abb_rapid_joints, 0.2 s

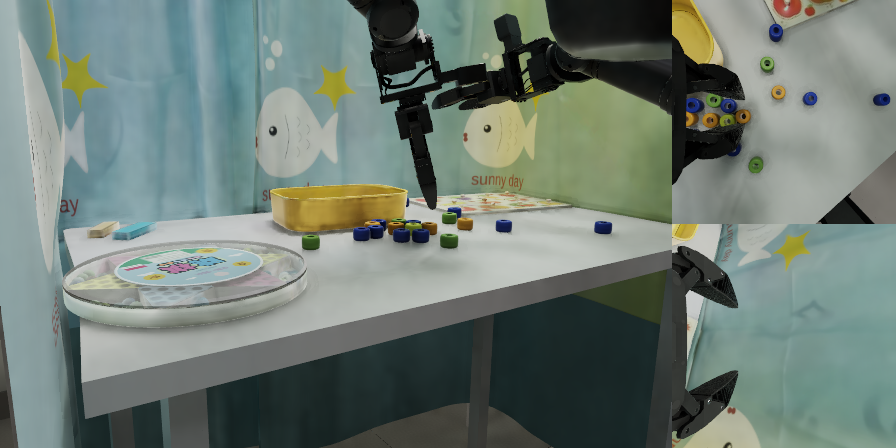R joints -1 -9 -1 -119 -9 41 7, 591 -225 219, 94 15 -29, 16 -99 -1, 92. L joints -91 27 -122 -108 27 32 -40, 336 23 56, -14 -20 -97, -80 60 -1, 36. Camera -363 626 194, 84 -50 -19, -51 -86 0
T_ROB_R: MoveAbsJ [-1.1,-8.9,-1.4,-118.9,-8.6,41.0,7.4], vmax, fine, tool0;
T_ROB_R: g_MoveTo 92.4;
T_ROB_L: MoveAbsJ [-90.6,27.4,-121.6,-108.2,27.4,32.5,-40.4], vmax, fine, tool0;
T_ROB_L: g_MoveTo 36.2;

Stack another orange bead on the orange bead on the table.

T_ROB_L: MoveAbsJ [-91.1,27.9,-122.7,-107.6,26.0,30.4,-41.5], vmax, fine, tool0;
T_ROB_L: g_MoveTo 36.8;
